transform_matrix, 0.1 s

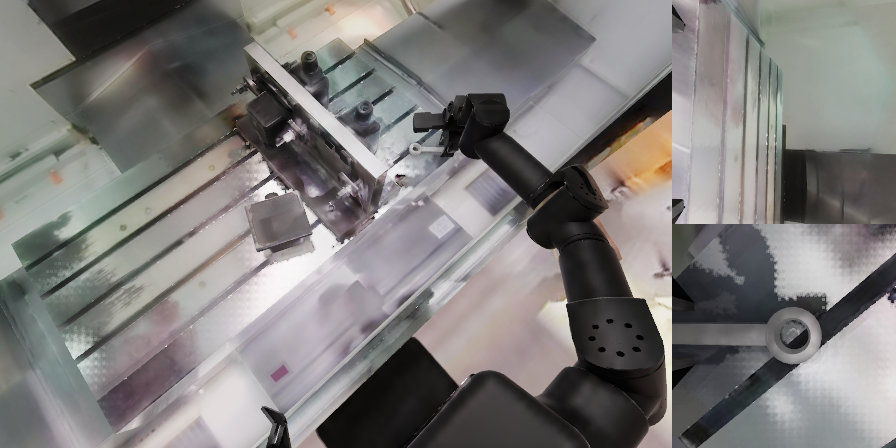R 493 -593 15, 9 -8 -99, 75 -65 12, 34. L 292 269 123, 99 8 -14, 9 -100 0, 106. Camera 254 44 915, 28 -24 -93, -65 -76 0
right matrix: 0.654 0.752 0.088 0.493 0.757 -0.648 -0.083 -0.593 -0.006 0.121 -0.993 0.015; gripper: 0.034
left matrix: 0.138 0.085 0.987 0.292 0.013 -0.996 0.085 0.269 0.990 0.001 -0.138 0.123; gripper: 0.106

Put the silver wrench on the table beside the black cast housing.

right matrix: 0.653 0.752 0.087 0.493 0.757 -0.648 -0.081 -0.593 -0.005 0.118 -0.993 0.014; gripper: 0.033
left matrix: 0.138 0.084 0.987 0.293 0.012 -0.996 0.084 0.269 0.990 0.000 -0.139 0.123; gripper: 0.107
